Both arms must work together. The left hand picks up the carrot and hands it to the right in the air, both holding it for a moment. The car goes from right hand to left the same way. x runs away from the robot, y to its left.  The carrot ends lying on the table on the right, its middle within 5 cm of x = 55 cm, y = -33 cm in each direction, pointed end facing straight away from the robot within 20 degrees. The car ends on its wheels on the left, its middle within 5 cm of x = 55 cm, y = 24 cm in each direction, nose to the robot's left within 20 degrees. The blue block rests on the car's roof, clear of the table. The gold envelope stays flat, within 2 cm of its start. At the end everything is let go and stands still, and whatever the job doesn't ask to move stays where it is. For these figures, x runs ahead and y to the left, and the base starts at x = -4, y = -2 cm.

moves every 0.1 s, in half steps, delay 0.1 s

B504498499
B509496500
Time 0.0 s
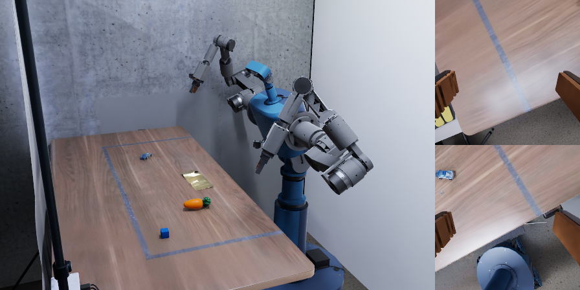C520 R467629809456588484515525596068 L532638572455588484512523596068 E500546

B513494500
B516492500
B517491500
B517491500
B517491500
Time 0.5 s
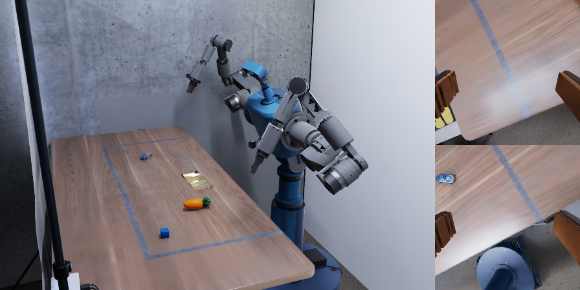C520 R463629809456588484515525596068 L527638573455588484512524596068 E500546

B517491500
B517491500
B517491500
B517491500
B517491500
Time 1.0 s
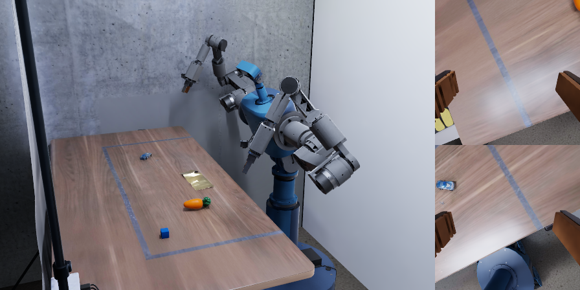C520 R457629810456588484515525596068 L521638573455588484512524596068 E500546

B516491500
B516491500
B516491500
B517491500
B517491500
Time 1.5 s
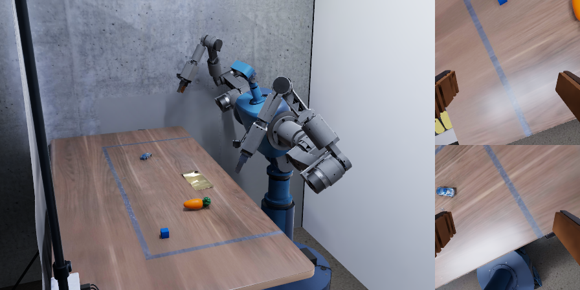C520 R451629810456588484515525596068 L515638574455588484512524596068 E500546

B517491500
B517491500
B517491500
B517491500
B517491500
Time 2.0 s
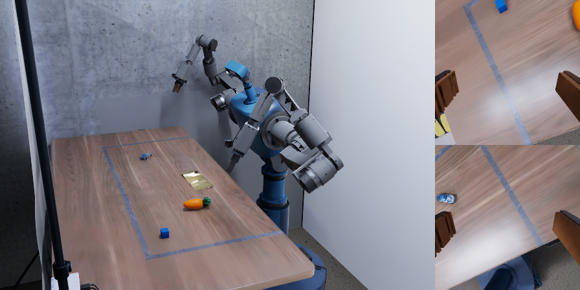C520 R444629811456588484515525596068 L509638575455588484512524596068 E500546

B517491500
B517491500
B517491500
B517491500
B516491500
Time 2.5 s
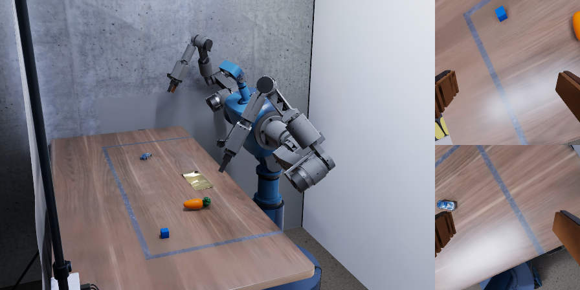C520 R438629812456588484515525596068 L502638575455588484512524596068 E500546

B516491500
B512493500
B508496500
hold
hold
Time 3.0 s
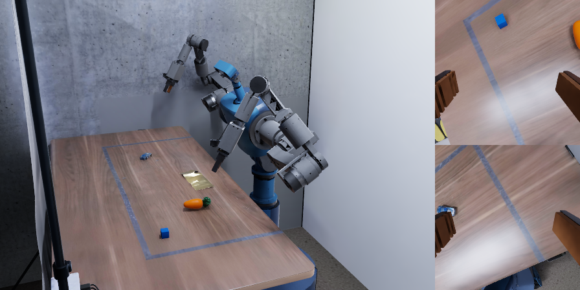C520 R433629812456588484515525596068 L498638576455588484512524596068 E500546

hold
hold
L493508508502498494500
L488516515505496491500
L474536531509492480500
L463552544513488471500
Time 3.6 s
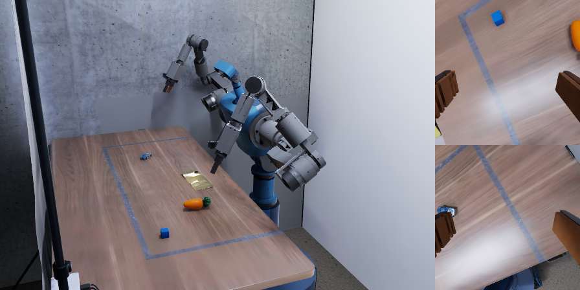C520 R433629812456588484515525596068 L496641578461591486510520598068 E500546

L452566557516486463500
L447572564515482459500
L446574566514484456500
L446570566513484458500
L446570568511482457500
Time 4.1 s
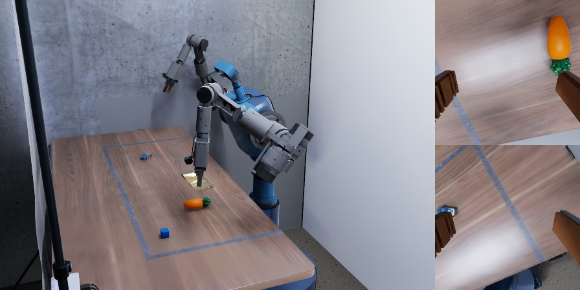C520 R433629812455588484515525596068 L483659593496600496497504600068 E500545

L446574568510482455500
L453566559508484460500
L456556556507486464500
L471540538503492474500
L484526526501496485500
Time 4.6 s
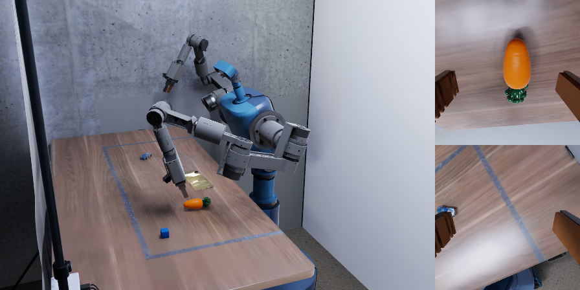C520 R433629813455588484515525596068 L470675608532594507482499598068 E500545

L492512512500498494500
L498504506
hold
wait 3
L510504497500494500500
L517508495500490500500
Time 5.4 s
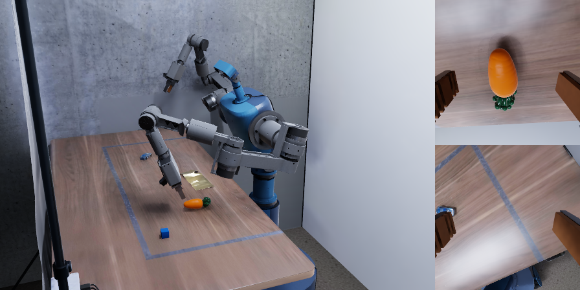C520 R434629813455588484515525596068 L468678611537593507480500598068 E500545

L525524494500490500484
L529536495500490500484
L527542497502496501495
L521544501
L514534503
